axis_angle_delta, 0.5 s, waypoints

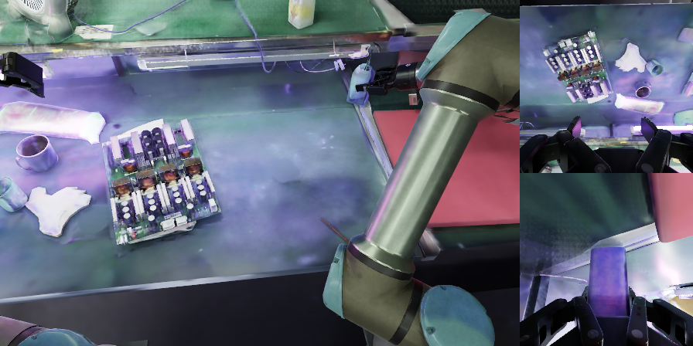R 761 -407 69, 47 75 -47, -83 55 6, 54. L 372 356 430, 50 -2 -87, 4 100 -1, 87. Camera -115 14 807, 60 -7 -80, -11 -99 0

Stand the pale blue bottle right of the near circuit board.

right position: 0.1 -1.0 3.7; rotation: -0.82 -0.57 -0.08 0.4; gripper: 1.4
left gripper: 8.8
